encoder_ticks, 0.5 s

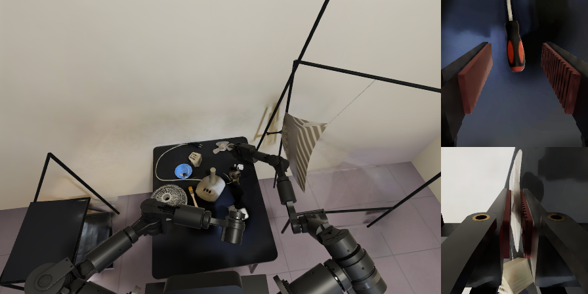R joints -61 85 113 -67 49 49 43, 798 -155 89, 69 51 -52, -43 -30 -85, 7. L joints 1 113 -19 -63 -56 92 -124, 337 -132 100, 32 -6 -94, 28 -95 16, 46. Camera -98 -31 1234, 62 -4 -79, -7 -100 0
1352,3016,3331,1282,2608,2609,2537,7,2057,3329,1834,1336,1407,3098,638,46

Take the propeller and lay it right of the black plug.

1350,3019,3328,1299,2620,2595,2522,2,2034,3345,1866,1371,1377,3073,641,45
